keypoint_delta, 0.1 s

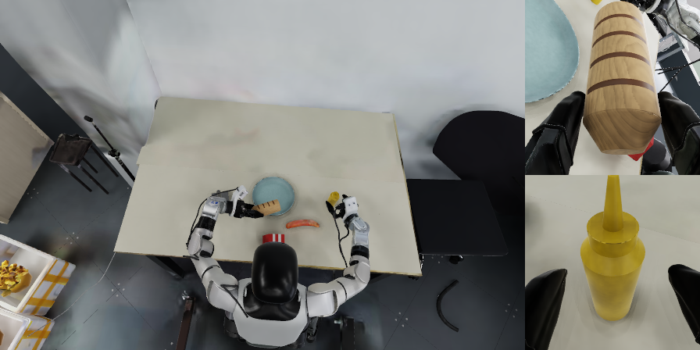R 327 1131 486, -36 36 86, 93 1 38, 74. L 9 1086 418, 94 33 -2, 24 -71 -66, 48. Camera 1193, 2 88 47, 100 -2 0

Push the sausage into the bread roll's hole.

R511476470489506489495505499 L500500500499504503501497497
